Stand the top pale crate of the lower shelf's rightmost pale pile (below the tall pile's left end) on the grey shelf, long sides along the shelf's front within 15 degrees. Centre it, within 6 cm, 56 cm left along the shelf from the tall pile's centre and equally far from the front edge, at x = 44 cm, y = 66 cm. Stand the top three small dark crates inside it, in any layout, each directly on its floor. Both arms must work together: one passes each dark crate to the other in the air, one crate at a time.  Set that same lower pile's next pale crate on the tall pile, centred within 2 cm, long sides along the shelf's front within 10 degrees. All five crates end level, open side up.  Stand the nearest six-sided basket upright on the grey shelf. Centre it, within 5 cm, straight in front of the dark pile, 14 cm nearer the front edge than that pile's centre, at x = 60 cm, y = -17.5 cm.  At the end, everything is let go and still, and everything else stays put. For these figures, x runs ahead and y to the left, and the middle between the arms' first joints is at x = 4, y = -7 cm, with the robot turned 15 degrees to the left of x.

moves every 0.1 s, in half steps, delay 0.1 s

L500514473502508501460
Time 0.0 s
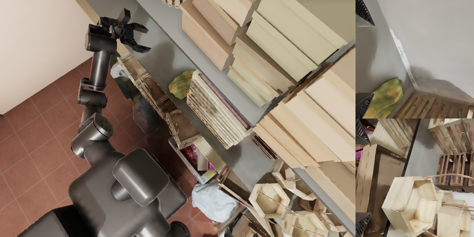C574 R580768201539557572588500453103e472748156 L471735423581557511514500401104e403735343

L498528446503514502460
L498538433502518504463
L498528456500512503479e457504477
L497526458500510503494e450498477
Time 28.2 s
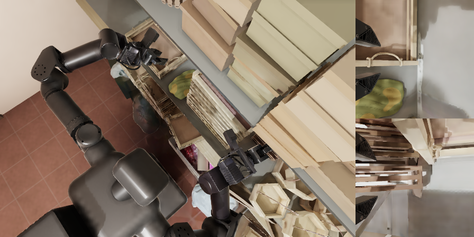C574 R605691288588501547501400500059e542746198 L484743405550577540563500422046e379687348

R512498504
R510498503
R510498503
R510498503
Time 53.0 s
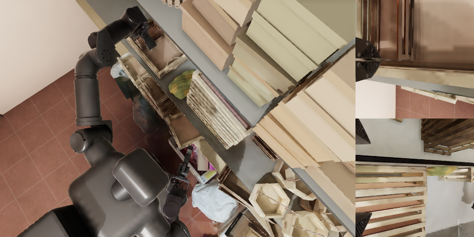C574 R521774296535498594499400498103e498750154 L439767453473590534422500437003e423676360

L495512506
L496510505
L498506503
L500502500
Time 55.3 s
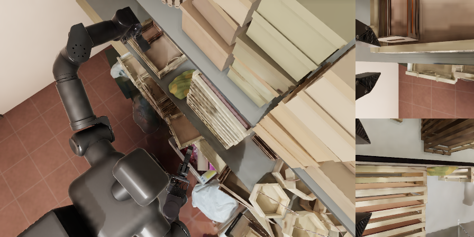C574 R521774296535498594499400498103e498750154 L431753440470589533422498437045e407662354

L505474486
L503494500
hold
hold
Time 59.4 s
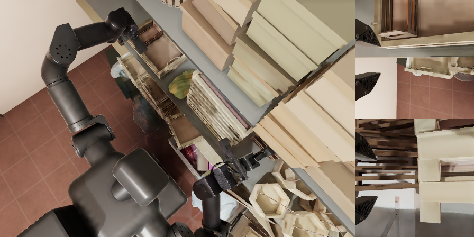C574 R604708283589500546500400500060e533752187 L431749435473590534422500437046e399658351

R512498507
R510498507
R510498507
R510500507
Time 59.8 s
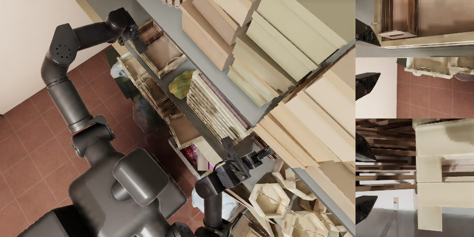C574 R606707284589500546500400500059e534751188 L431749435473590534422500437046e399658351

R511500506
R508500506
R508498506
R508498506
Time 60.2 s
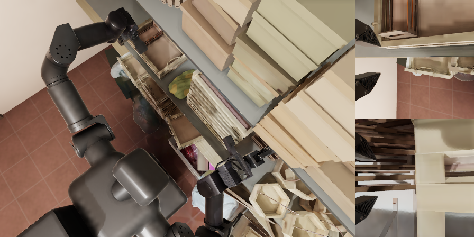C574 R608708285589500546500400500059e535751189 L431749435473590534422500437046e399658351

R506498505
R506500505
R506500505
R508500506
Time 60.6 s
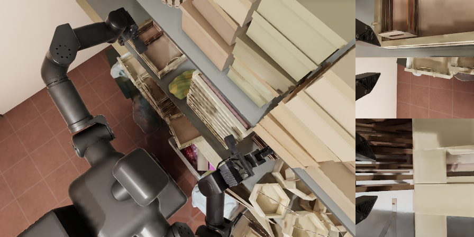C574 R610708286589500546500400500059e535751189 L431749435473590534422500437046e399658351

R508498506
R506500505
R506498505
R506500505
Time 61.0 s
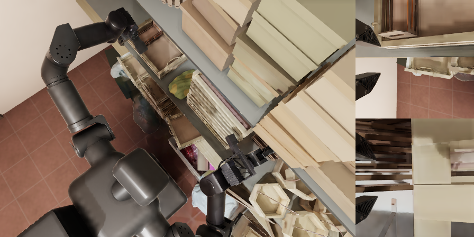C574 R611707287589500546500400500059e536750190 L431749435473590534422500437046e399658351

R503498502
hold
hold
hold
R500500503500500500460
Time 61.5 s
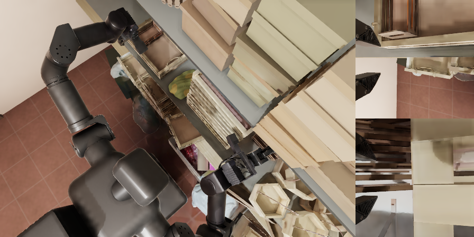C574 R612707287589500546500400500059e536750190 L431749435473590534422500437046e399658351

R500500500500500500460
R500500500500500500460
R500500500500500500460
R500500500500500500460
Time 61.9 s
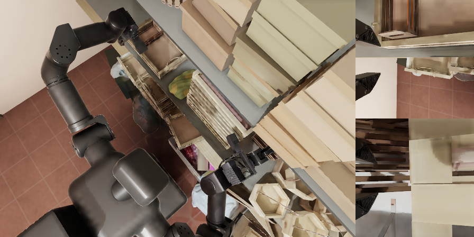C574 R612707287589500546500400500048e536750191 L431749435473590534422500437046e399658351

R500500500500500500460
R500496500
R500490500
R500482500
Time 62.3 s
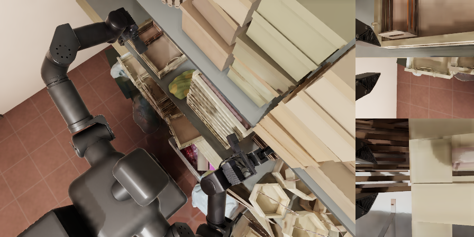C574 R612707287589500546500400500048e536750191 L431749435473590534422500437046e399658351

R500476500
R496480495
R493486492
R486484485
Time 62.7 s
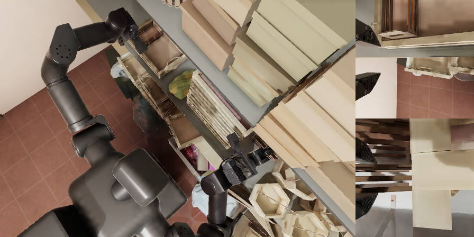C574 R611704287589500546500400500048e537749191 L431749435473590534422500437046e399658351

R481482478
R469470464
R461462455
R449448441
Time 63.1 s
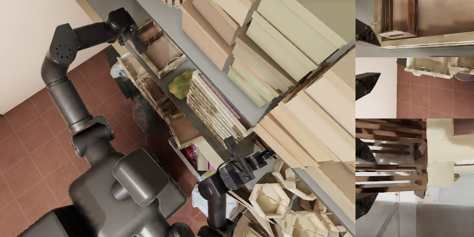C574 R606700282589501546501400500048e538749188 L431749435473590534422500437046e399658351

R442444434
R441442433
R441444438
R465464464
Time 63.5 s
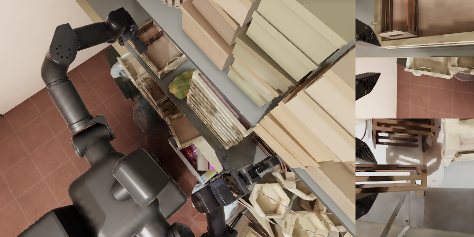C574 R595690269589501546501400500048e539747182 L431749435473590534422500437046e399658351

R488484489
hold
hold
R498502499e499498492
R497508500500498497490e496498485
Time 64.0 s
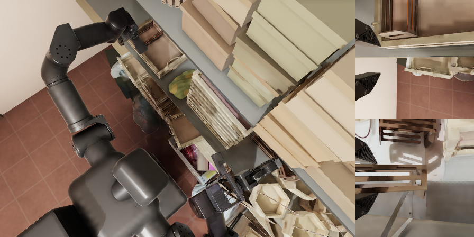C574 R592686266589500546500400500048e539746180 L431749435473590534422500437046e399658351

R493516502499496494490e490498473
R489526504499496494490e488498463
R484534505498494493490e485496456
R479542504498492493490e481492446
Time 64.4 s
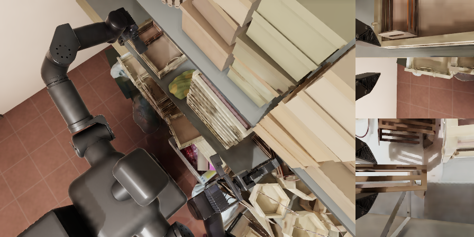C574 R591689266588495548495400499048e537745175 L431749435473590534422500437046e399658351

R474552501498492493490e479488439
R470558497498492493490e478482436
R465562494496490495490e476476432
R462566487496490495490e475470431
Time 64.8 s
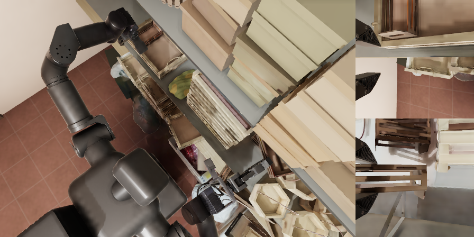C574 R586697266584489553488401499048e533742163 L431749435473590534422500437046e399658351

R458566479498492496490e476464432
R456570472496494499490e480458437
R455566466496494499490e483452440
R455560461496494499490e486446442
